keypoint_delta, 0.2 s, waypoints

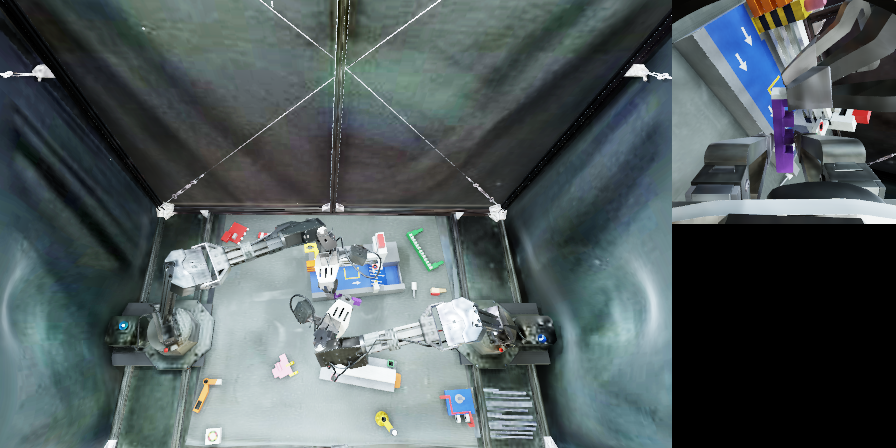R 61 1076 276, 26 59 76, 34 -80 50, 16. L 16 1060 297, 20 83 -52, 2 53 85, 25. Camera 1219, 3 90 43, 100 -3 0

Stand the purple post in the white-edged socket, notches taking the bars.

R500500500506487508495513492 L500510495497498495497502503
